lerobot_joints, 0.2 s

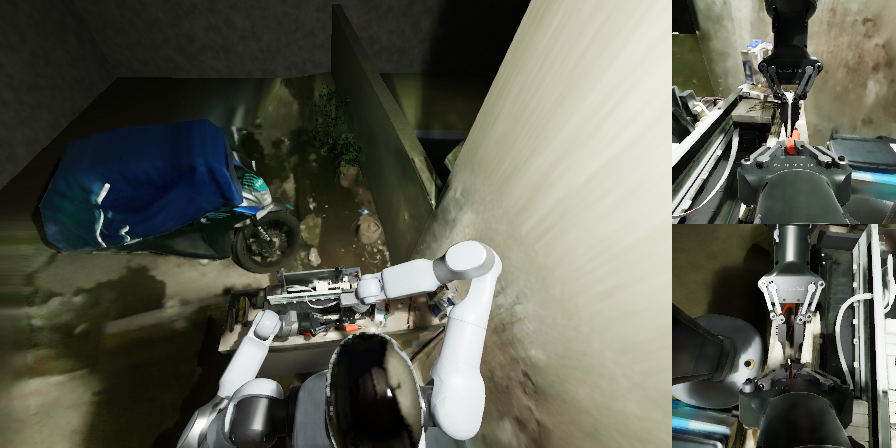R joints 47 72 -109 113 77 -23 -16, 327 7 86, -5 33 -94, 98 18 1, 5. L joints 80 -53 -21 -113 -9 17 61, 324 25 84, 16 -88 -45, -98 -18 1, 14. Camera -46 65 1226, 62 -4 -79, -3 -100 3
{"right_j1.pos": 47.0, "right_j2.pos": 71.7, "right_j3.pos": -109.4, "right_j4.pos": 113.2, "right_j5.pos": 76.8, "right_j6.pos": -22.8, "right_j7.pos": -15.6, "right_grip.pos": 4, "left_j1.pos": 80.0, "left_j2.pos": -53.2, "left_j3.pos": -20.9, "left_j4.pos": -113.3, "left_j5.pos": -8.8, "left_j6.pos": 17.1, "left_j7.pos": 61.0, "left_grip.pos": 14}

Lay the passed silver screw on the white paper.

{"right_j1.pos": 47.0, "right_j2.pos": 71.7, "right_j3.pos": -109.4, "right_j4.pos": 113.2, "right_j5.pos": 76.8, "right_j6.pos": -22.8, "right_j7.pos": -15.6, "right_grip.pos": 0, "left_j1.pos": 80.0, "left_j2.pos": -53.3, "left_j3.pos": -20.9, "left_j4.pos": -113.2, "left_j5.pos": -8.7, "left_j6.pos": 17.1, "left_j7.pos": 61.0, "left_grip.pos": 8}
